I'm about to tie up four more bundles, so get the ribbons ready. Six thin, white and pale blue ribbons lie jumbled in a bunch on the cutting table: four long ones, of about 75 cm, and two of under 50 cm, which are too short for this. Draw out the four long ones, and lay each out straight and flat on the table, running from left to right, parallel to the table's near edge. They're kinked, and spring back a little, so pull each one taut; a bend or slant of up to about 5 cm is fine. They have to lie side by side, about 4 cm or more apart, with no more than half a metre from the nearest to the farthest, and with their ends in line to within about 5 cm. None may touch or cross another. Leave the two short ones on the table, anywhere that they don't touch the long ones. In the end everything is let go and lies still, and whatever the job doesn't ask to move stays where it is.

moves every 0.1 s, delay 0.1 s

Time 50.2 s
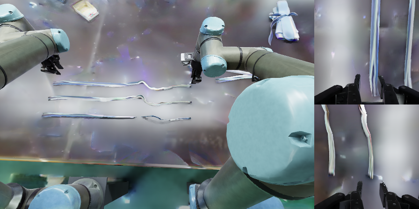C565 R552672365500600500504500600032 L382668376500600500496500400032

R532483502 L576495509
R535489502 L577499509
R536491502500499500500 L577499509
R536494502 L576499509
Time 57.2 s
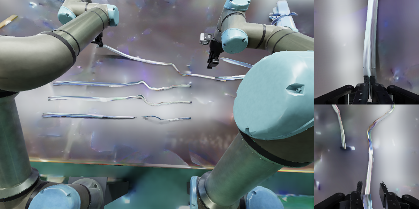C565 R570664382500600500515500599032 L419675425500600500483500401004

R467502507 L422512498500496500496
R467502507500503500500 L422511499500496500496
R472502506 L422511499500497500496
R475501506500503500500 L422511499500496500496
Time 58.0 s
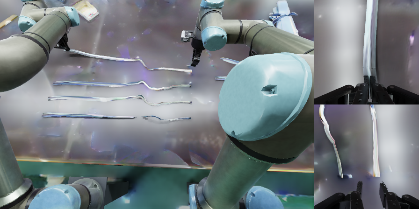C565 R551665386500600500520500598032 L370682424500600500491500400004

hold
hold
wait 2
R497515505500498500500
R494530510500497500500
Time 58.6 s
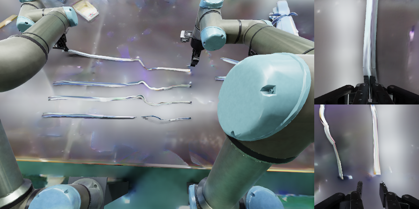C565 R551665386500600500520500598032 L369682424500600500491500400004

R491546515500494500500
R491549516500494500500
R493543512500495500500
R496535507
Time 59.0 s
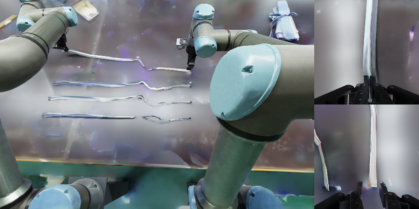C565 R548680391500600500513500599032 L369682424500600500491500400004

R499521503
R500515500
R500506499
R500504499
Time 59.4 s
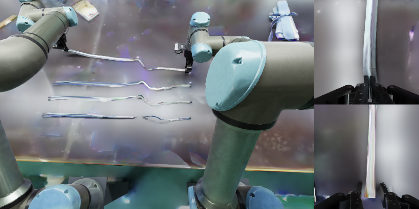C565 R547688392500600500512500599032 L369682424500600500491500400004

hold
hold
hold
hold
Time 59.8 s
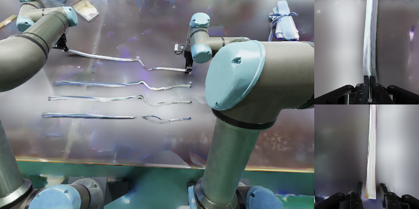C565 R547689392500600500512500599032 L369682424500600500491500400004

R500500500500500500468
R500500500500500500468
R500500500500500500469
R500500500500500500484
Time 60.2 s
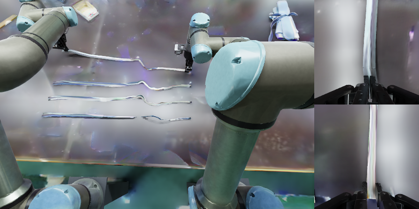C565 R547689392500600500512500599010 L369682424500600500491500400004

R500497500 L498503485500499500496
R500493500 L496505470500498500496
R500491498500498500500 L493508450500497500496
R500489497501496500496 L492509441500497500496
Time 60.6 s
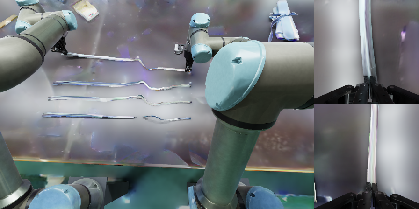C565 R547688391500600499512501599004 L368684417500600500492500400004

R500494495501494500496 L493508445
R499498494500493500496 L495506457500498500496
R499500497500496500496 L497503479
R500498499 L498501491
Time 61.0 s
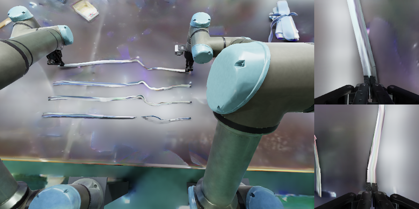C565 R547687390500600499505501600004 L366686398500600499495499400004

R501498500
R500497501
R500498501
R500498501
R500498501
hold
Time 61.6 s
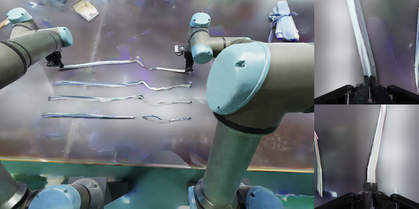C565 R547687389500600499505501600004 L366686397500600499496499400004

hold
R501499500 L499500501
R502499500 L498500501
R503500500 L497501500
R504501500 L497502499
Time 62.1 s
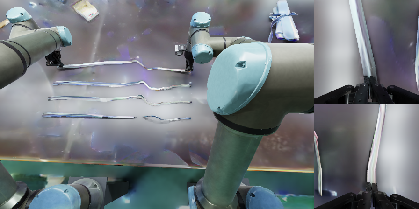C565 R547686390500600500505500600004 L365686398500600500496500400004

R503501499 L498502499
R503501499 L498502500
R503501499 L498502500
R503501499 L497502500
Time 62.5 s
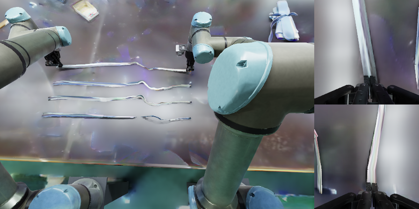C565 R548686390500600500505500600004 L364686398500600500496500400004

R503501499 L497502499
R503501499 L497503499
R504501499 L497503499
R503501499 L498502500
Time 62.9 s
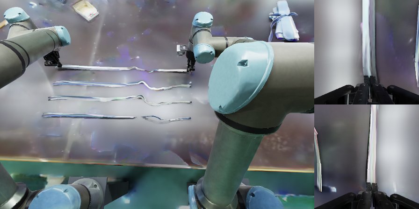C565 R550686390500600500505500600004 L363686398500600500496500400004

R503501499 L497502500
R500500500 L500500500
hold
R499500500 L501500500
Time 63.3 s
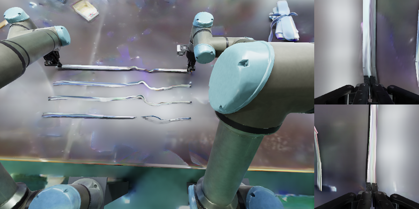C565 R550686390500600500505500600004 L363686398500600500496500400004

hold
R498503500 L502503500
R497505500 L503506500
R497505500 L503505500
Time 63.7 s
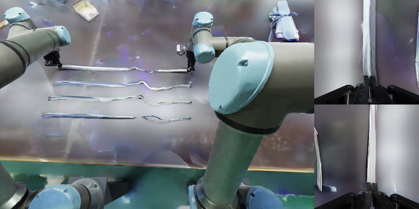C565 R549686390500600500505500600004 L364686398500600500496500400004

R498503499 L502504499
R499502499 L501503499
R499502499 L501503499
hold
